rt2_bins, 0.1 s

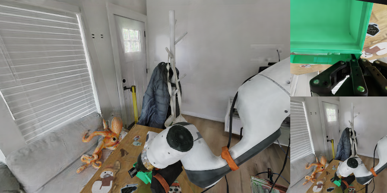R 579 183 85, 54 -13 -83, 28 96 3, 4. Camera 323 489 578, 49 -79 -36, -86 -51 -6

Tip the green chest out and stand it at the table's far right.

0 125 127 129 129 135 141 254
